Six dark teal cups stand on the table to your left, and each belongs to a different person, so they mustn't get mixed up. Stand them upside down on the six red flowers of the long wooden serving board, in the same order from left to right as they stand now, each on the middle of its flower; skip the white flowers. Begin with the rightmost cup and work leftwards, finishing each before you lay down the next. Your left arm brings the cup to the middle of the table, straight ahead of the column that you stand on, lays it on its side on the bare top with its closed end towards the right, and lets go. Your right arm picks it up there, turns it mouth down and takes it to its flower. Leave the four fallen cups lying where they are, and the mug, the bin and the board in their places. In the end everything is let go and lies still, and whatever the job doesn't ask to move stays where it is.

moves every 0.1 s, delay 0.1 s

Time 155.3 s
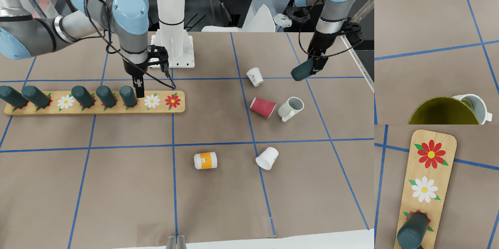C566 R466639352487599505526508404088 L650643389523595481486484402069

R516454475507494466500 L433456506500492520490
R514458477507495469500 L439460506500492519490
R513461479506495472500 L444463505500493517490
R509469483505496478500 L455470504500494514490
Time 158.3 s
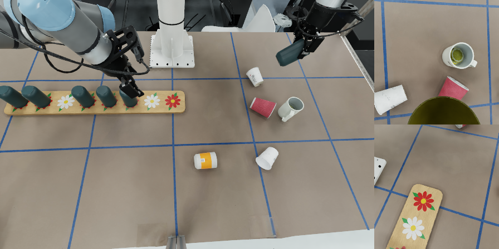C566 R473621342532593516535504406088 L624626391498598482502482402069

L481536462498498506490
L470550446497496508490
L458562432496495510490
L444572421495494513490
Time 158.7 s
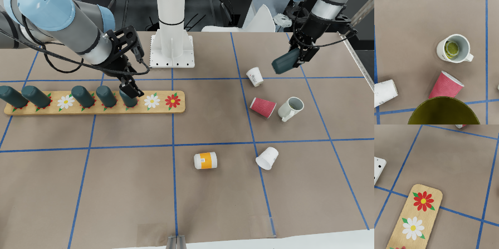C566 R473621342532593516535504406088 L620633383494598480504481402069

L429579412495493515490
L441563431497495512490
L429566428497494514490
L416568426498494516490
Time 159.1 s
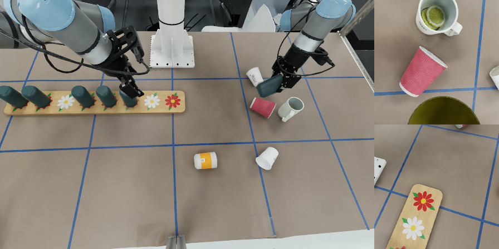C566 R473621342532593516535504406088 L606650364485596476511478403069

L430554442498495513490
L414558438499494515490
L398559437500493517490
L416547451500494514490
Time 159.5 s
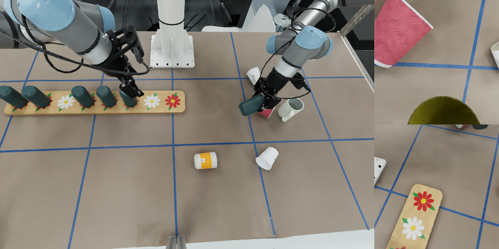C566 R473621342532593516535504406088 L588664348475593473519478404069

L399548449501494517490
L387546452502493518490
L408536463502495515490
L395535465503494517490
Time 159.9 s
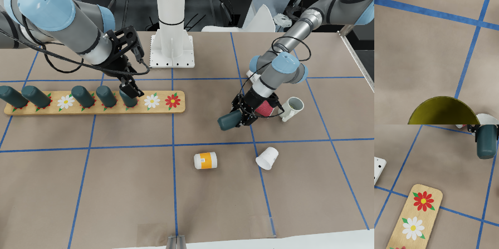C566 R473621342532593516535504406088 L564676335464589472526481405069

L387531469504494518490
L377529472505494519490
L402521480504495515490
L403517485504496515490
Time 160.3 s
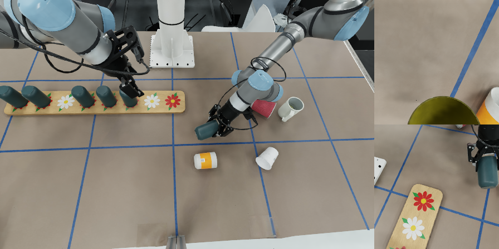C566 R473621342532593516535504406088 L538683327452583472533488407069

L409512490505496514490
L413510493505496513490
L422507496505497512490
L440505498504497509490
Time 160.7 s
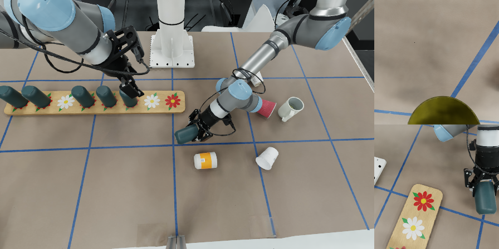C566 R473621342532593516535504406088 L516686323444578473538495407069

L461503500502498506490
L477502501501499503490
L488502501
L494502501
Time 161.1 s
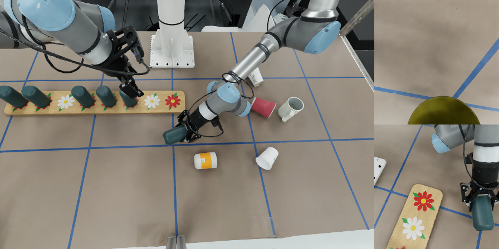C566 R473621342532593516535504406088 L504687323440575474539500408069

L497502501
L499502501
L500502501
hold
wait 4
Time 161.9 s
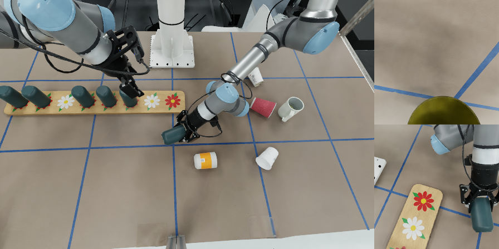C566 R473621342532593516535504406088 L503687323439575474539500408069

hold
L500504500
L500508500
L500512500
L499515499
L499516499
L499517499
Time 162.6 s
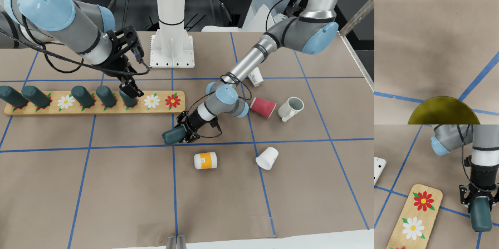C566 R473621342532593516535504406088 L504690323440575474539500408069

L499515499
L498513500
L498509500
L498507500
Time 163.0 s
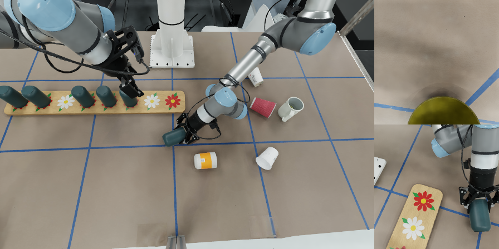C566 R473621342532593516535504406088 L504694323440575474539500408069

L499504500500500500519
L499502500500500500519
L499501500500500500519
L499500500500500500519
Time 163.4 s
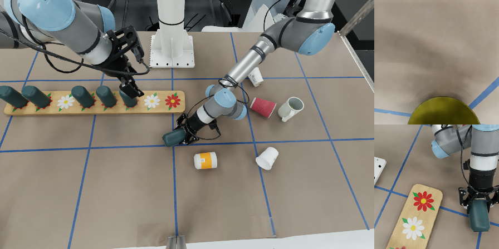C566 R473621342532593516535504406088 L504695323440575474539500408069

L499500500500500500519
hold
hold
hold
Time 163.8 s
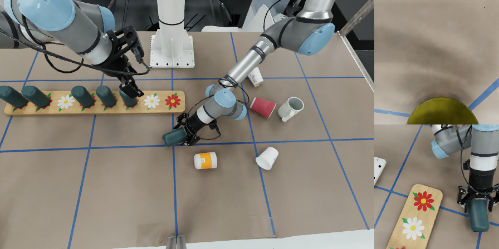C566 R473621342532593516535504406088 L504695323440575474539500408088

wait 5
L507492502
L514484505
L529467509501500499500
L543453511501500498500
L557444505504500492500
L567440499506500487500
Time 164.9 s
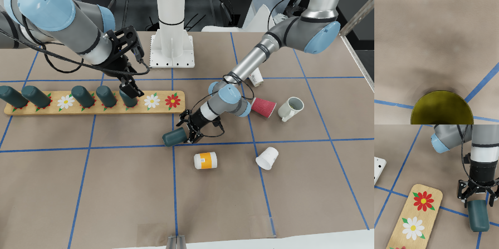C566 R473621342532593516535504406088 L508689325440576475539500408088

L555453497505500488500
L559453492507500484500
L563453489508500481500
L568451486509500479500
